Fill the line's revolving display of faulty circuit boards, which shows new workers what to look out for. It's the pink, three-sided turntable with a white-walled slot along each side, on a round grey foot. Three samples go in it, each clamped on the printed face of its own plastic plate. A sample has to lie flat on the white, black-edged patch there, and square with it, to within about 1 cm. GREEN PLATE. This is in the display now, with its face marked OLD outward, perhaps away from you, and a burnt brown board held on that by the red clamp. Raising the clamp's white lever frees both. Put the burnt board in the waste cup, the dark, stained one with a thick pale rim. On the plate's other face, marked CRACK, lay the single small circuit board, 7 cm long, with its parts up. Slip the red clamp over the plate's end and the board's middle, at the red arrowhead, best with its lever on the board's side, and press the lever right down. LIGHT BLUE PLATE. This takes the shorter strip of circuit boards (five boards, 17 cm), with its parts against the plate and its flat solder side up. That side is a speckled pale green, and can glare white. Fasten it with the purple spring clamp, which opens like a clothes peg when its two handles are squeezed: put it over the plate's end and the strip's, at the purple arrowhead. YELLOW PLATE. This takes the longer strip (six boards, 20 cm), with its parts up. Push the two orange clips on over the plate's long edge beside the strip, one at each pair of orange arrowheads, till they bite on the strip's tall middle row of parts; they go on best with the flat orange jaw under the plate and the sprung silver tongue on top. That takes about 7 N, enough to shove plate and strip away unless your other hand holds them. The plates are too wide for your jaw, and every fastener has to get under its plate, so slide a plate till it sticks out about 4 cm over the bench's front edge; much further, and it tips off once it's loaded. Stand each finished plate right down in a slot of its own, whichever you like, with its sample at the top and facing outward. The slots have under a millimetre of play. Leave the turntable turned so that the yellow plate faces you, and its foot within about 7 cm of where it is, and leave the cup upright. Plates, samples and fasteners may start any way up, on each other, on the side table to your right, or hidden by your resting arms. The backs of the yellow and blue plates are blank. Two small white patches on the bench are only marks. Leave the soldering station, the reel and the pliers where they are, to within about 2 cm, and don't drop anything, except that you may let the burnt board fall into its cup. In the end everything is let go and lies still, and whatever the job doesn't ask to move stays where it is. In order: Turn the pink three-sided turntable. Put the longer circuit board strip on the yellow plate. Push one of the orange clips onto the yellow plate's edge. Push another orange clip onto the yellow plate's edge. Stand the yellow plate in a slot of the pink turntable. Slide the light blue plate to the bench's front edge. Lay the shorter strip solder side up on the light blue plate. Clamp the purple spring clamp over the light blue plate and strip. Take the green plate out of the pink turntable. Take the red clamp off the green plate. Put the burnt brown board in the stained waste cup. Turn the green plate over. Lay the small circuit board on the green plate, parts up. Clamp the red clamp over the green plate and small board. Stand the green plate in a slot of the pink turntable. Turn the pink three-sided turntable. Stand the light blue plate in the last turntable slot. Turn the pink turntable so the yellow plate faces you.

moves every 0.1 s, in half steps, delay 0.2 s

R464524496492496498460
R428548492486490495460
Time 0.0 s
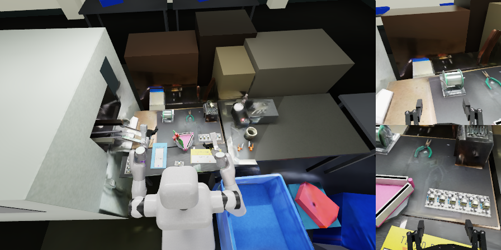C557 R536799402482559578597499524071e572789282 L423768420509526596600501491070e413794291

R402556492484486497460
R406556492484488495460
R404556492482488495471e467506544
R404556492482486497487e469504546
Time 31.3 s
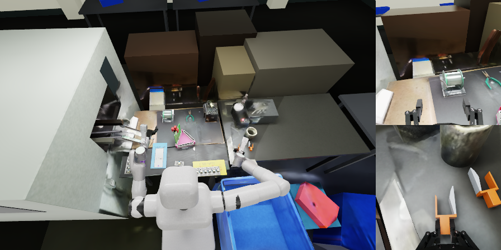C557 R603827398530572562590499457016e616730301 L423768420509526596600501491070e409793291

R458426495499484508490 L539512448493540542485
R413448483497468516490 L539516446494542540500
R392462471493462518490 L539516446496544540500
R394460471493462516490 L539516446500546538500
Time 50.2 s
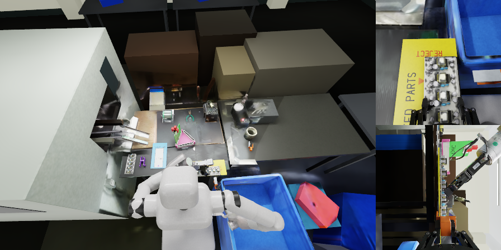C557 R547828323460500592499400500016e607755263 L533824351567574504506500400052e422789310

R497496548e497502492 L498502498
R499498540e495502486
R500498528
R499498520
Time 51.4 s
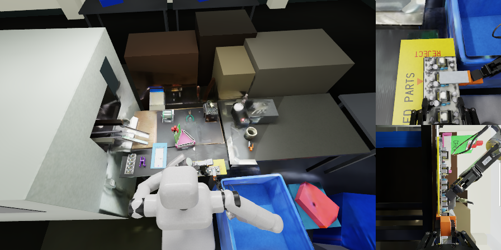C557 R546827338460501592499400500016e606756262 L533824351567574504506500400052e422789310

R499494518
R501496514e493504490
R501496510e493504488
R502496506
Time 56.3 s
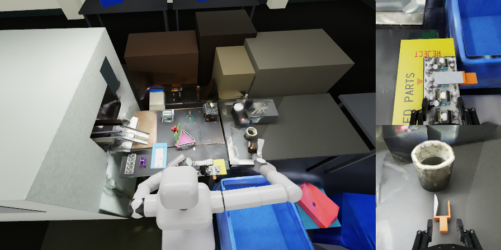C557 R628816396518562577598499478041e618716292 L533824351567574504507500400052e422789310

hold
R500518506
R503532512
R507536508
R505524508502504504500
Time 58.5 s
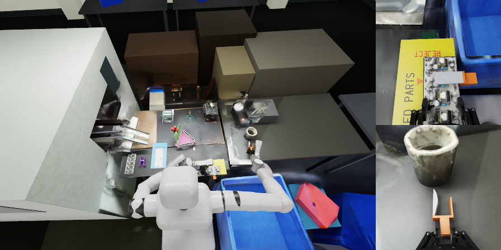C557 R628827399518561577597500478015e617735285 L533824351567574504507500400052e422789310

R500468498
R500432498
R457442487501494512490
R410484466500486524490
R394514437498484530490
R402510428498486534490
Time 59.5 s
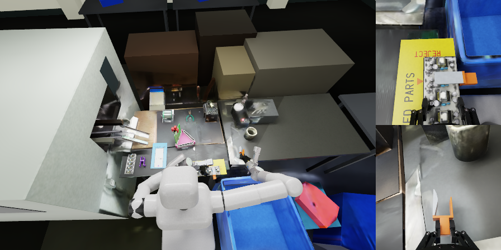C557 R601820380487561578592537487015e616708297 L533824351567574504507500400052e422789310

R436494406500494534490
R436494404500494534490
R440494404500494534490
R438496404500496534490e509520477
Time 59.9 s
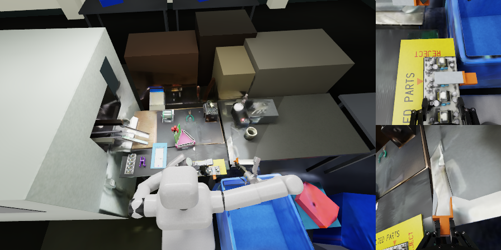C557 R587818360469555578580559491015e616706297 L533824351567574504507500400052e422789310

R438500402500498536490e512532473
R434496410502498538490
R431500412502496536490
R428506409500496536490
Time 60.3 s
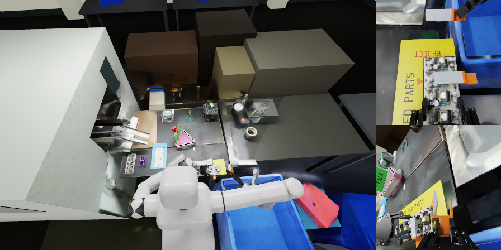C557 R575817341453544577563578494015e617711293 L533824351567574504507500400052e422789310

R417510417499498540490
R411512422499498540490
R400516440501498540490
R395518455501498540490
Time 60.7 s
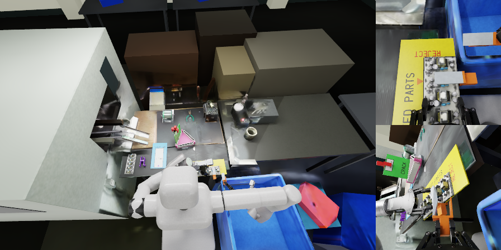C557 R559819324441530575540591496015e618725286 L533824351567574504507500400052e422789310

R391520479504500538490
R390522497506500536490
R407518512506502528490
R427514519505502520490
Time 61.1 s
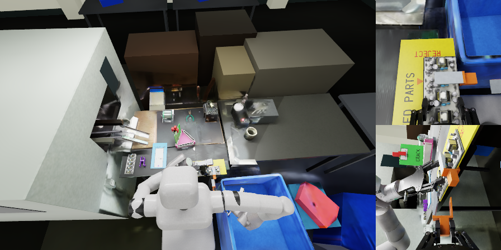C557 R538823317434513574515599497016e615743277 L533824351567574504507500400052e422789310

R435514520505500518490
R437514520505500516490e462562470
R461506516505500510490e475536476
R489500509
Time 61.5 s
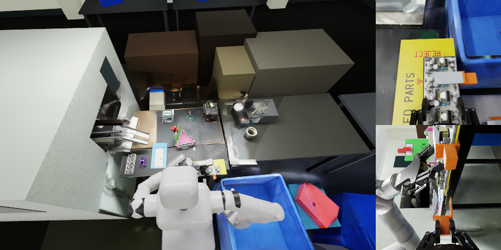C557 R524826320433502574502600499016e609755273 L533824351567574504507500400052e422789310

hold
R500498504
R500498504
R500498504
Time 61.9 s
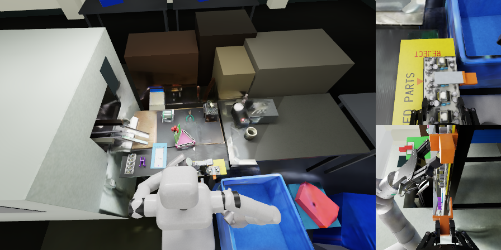C557 R522827320433500575500600500016e607759270 L533824351567574504507500400052e422789310

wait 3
R501504520
R499508540500498498490
R499506550
R499500548
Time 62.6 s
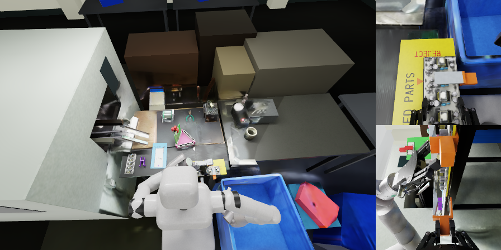C557 R522827324433501574500600500016e607759271 L533824351567574504507500400052e422789310

R500496538
R500496532
R500498526
R501498522e498502496
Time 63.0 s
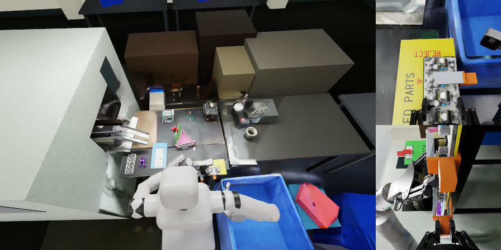C557 R522827331433500574501600500016e607760273 L533824351567574504507500400052e422789310

R501498520e498502494
R499500516
R497500514
R499500516
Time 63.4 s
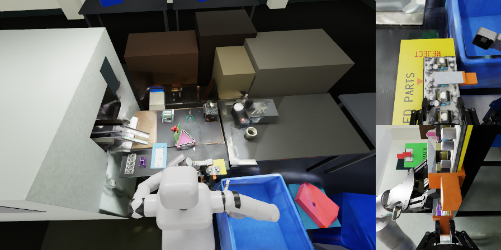C557 R522827335433500574501600500016e607760274 L533824351567574504507500400052e422789310

R499500514
R501500516
R501500518
R501500518
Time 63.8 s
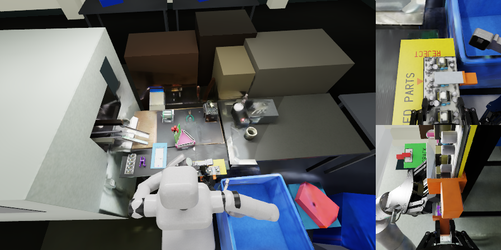C557 R521827337432500573501600500016e606761274 L533824351567574504507500400052e422789310

R501500512
R501500508
R502500506
R504500506
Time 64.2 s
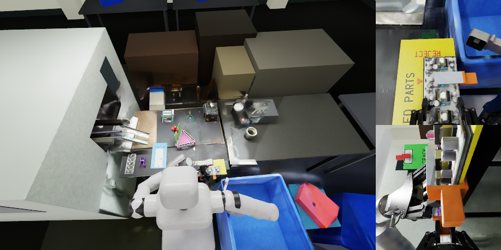C557 R521827339432500574501600500016e606761275 L533824351567574504507500400052e422789310

R502500504
R502500504
R502500504
R502500504
R502500504500500500521
R502500504500500500521
R502500504500500500518
R502500498500500500505
hold
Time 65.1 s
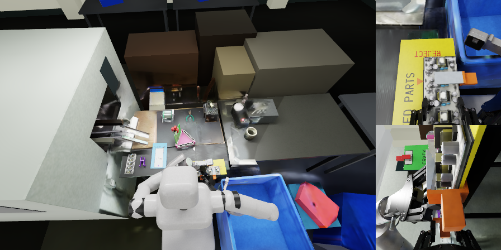C557 R521827340432500574501600500034e606761275 L533824351567574504507500400052e422789310

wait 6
R518502467
R534502432
R522506433504496474515
R501504452511492451515
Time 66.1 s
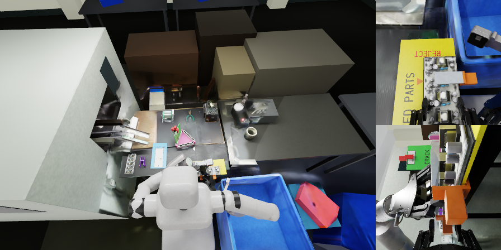C557 R525826334433499574500600502035e608758274 L533824351567574504507500400052e422789310

R496488470517490447510 L514502499
R498488472519488447500 L526502500
R503490476523486447500 L534502502
R507490480525486449500 L532502504
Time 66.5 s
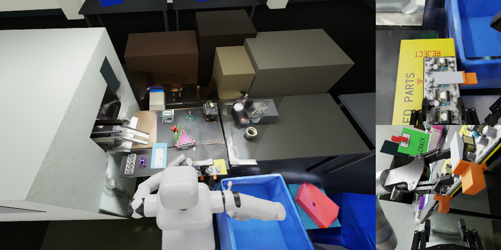C557 R525826328431515571533594512049e612751275 L534824351567574504506499400052e423789310

R513490487525486453500 L532502506
R515490491527486456500e512466505 L532500506502502502490
R518492497529486458500e508470501 L520500505502502502518e513490517
R520494497529488460500 L508500504502500500518
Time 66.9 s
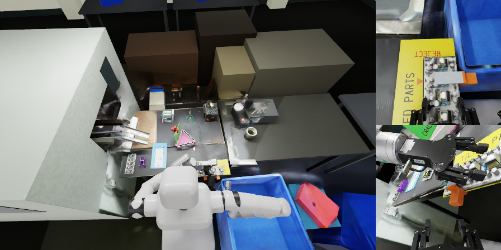C557 R527824324432527568564568536049e615742278 L541824351567574503505499400052e429789312

R522496499531488460500 L500500506502498500516
R522496501532488462500 L499496508502498500505
R524496505534488462500 L502494506
R526500506535488458500 L502494506
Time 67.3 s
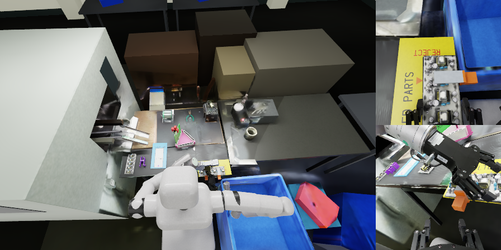C557 R531823324435531569575537555049e617738279 L542825351566575503505499400069e430788313

R527502510539490456500 L502480506
R527500510541490458500 L502466504e495486522
R527502512541492458500 L504442502e496480530
R525504514541494458500 L500430504
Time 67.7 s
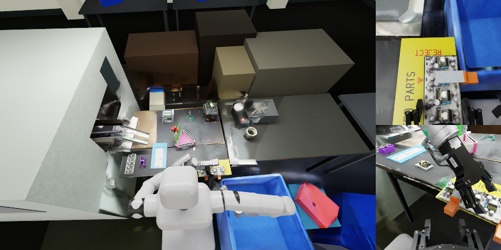C557 R536823326438530572575496566049e617736278 L542822351567574503506499400070e429787315

R521504515541496458500 L462454530498486498500
R519504517541496458500 L426486556494470496500
R517504517543498457500 L396512566490460497500
R515506519543500457500 L396508554490462495500
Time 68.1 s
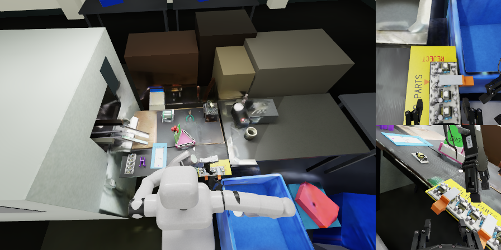C557 R540823329443526578564454562049e616738276 L535814357567574509516498401070e426786315

R509506517541504458500 L393504545492462494500
R507506518541506458500 L389502539494462494500
R503506518541508458500 L386498529494464494500
R501508520541508456500e471548452 L386494523496466494500e446508432
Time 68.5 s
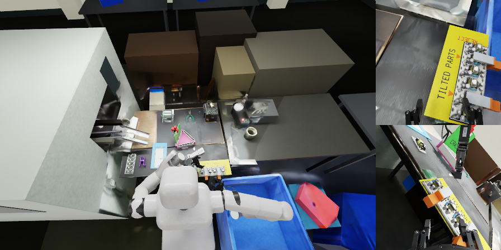C557 R543824332451518585544421542049e614744272 L514814367565572523541492409070e415790304

R497508518535510460500e469548450 L389494519498466496500
R497510512528512466500 L389494515500468498500
R494508508524510471500 L385492513500470500500
R493506512524510473500 L381492515500468502500
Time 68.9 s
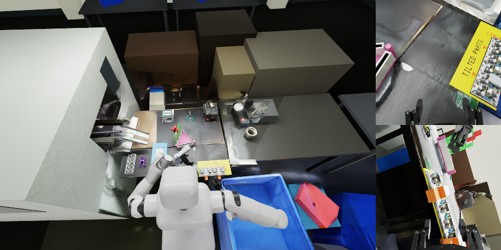C557 R543826336460508591519403517049e609752265 L493812371561570537560489421070e405791291

R491506511522510475500 L379492518500468506500e436472460
R491506511522510475500 L381492519499470508500
R494502508513506487500e474522472 L380492527501470512500
R496500504e484508475 L382494529499470512500
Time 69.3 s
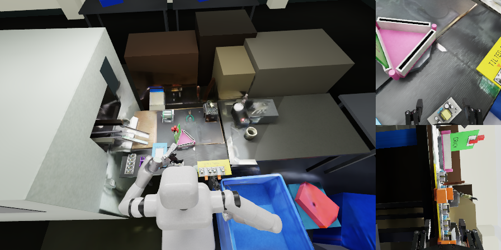C557 R542827337467501594501400501049e604758260 L469810375550571549576490436070e394787283

L398496530499474512500
L412498529499476512500
L426498525499480512500
L432498526499482512500e473474512
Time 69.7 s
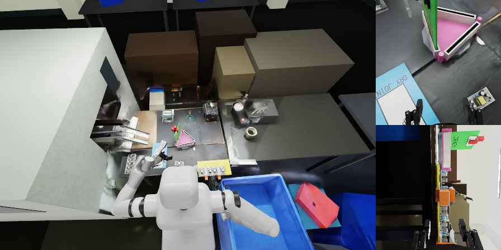C557 R542827338468500595500400500049e602760258 L449809380535575557588496452070e386782281

L459498517500490506500
Re495500490 L484498507
Re495500490
hold
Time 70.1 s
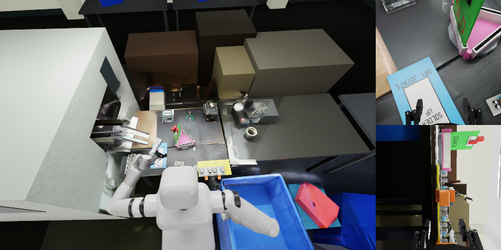C557 R541827338467500594500400499049e601760257 L441809384527576559591500459070e383778282

hold
hold
R493498518
R490498533
R488492539
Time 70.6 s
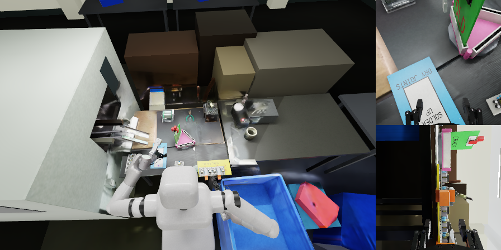C557 R541828338468500595499400500049e601761257 L441809383527576559591500459070e382778282

R492492526
R493492520
R493496520
R493494522
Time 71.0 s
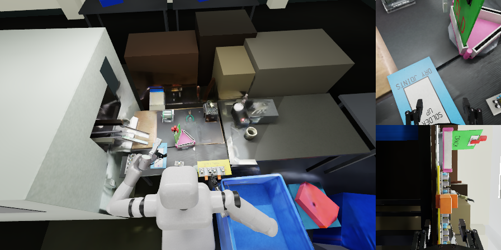C557 R540828344468501595499400500049e601762258 L441809383527576559591500459070e382778282

R493494520
R493494518e492508494
R493496516e490508493
R495498514
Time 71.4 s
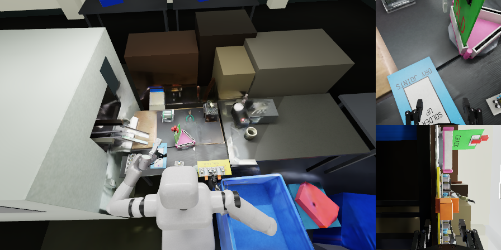C557 R538827347467500594499400500049e600763259 L441809383527576559591500459070e382778282

R495498510
R498496508500502500460
R500496504500500500460
R500496502502500500461
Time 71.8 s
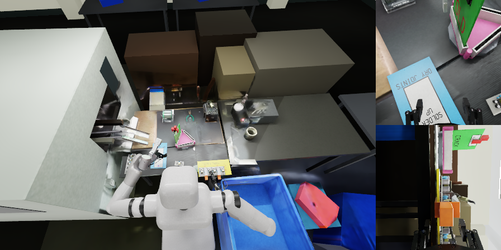C557 R538827349468501595499400500039e599764258 L441809383527576559591500459070e382778282

R500498502502500500477
R500498502500500500477
R500498502500500500477
hold
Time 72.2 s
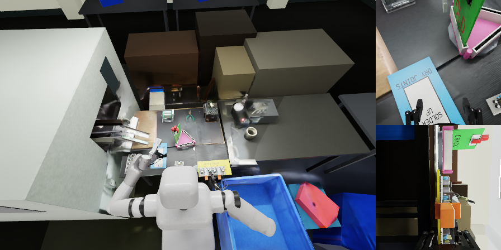C557 R538827349468500595500400500024e599764258 L441809383527576559591500459070e382778282

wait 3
R500464500
R500428500
R480416531493492522490
R460422558481484541490
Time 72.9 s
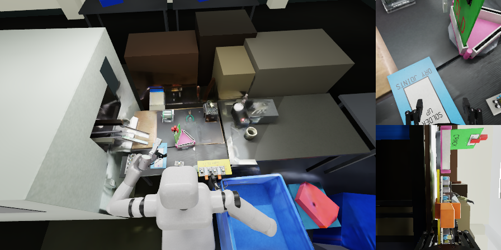C557 R538821349469500595499400500024e602761260 L441809383527576559591500459070e382778282

R455418579483482543490
R456416587488482539490
R458420592490484535490
R458418594490486535490
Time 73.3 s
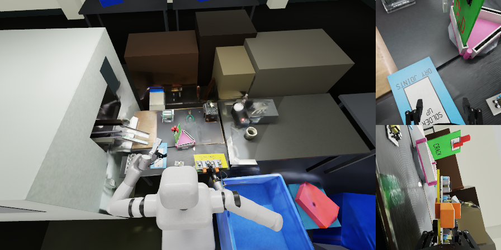C557 R530807362458503591527405516024e607756266 L441809383527576559591500459070e382778282

R460418594490486535490
R460416596492486534490
R462418596492486536490
R462418598492488538490
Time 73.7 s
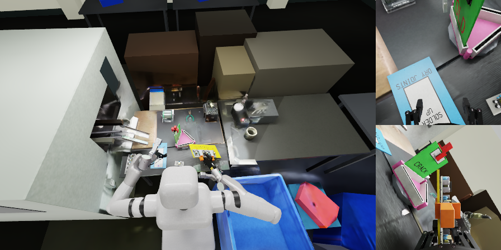C557 R522794380448502586547417530024e607759274 L441809383527576559591500459070e382778282

R462420600490488539490
R460418600489486543490
R460418598487486547490
R460422598485484551490
